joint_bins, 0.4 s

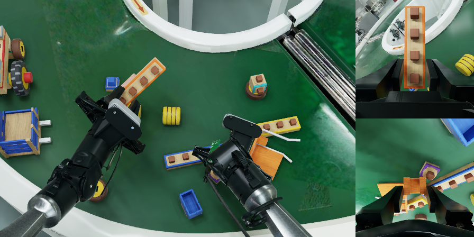R joints 43 121 -100 -14 66 61, 372 -27 50, 30 -8 -95, 22 97 -2, 41. L joints -15 88 -43 -15 -20 49, 440 213 163, 94 -15 -31, -30 -76 -57, 30. Camera 10 22 1019, 42 9 -90, 20 -98 0

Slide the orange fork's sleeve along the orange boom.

128 123 131 127 126 129 0 128 128 128 128 128 128 0
